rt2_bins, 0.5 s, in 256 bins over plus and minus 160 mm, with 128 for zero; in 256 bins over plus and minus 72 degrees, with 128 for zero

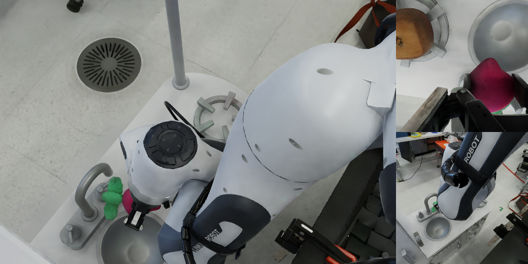R 619 213 137, 21 7 -98, -26 97 1, 52. Camera 363 382 1061, 25 -35 -90, -81 -59 0

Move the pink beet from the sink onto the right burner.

0 136 20 129 128 128 86 222
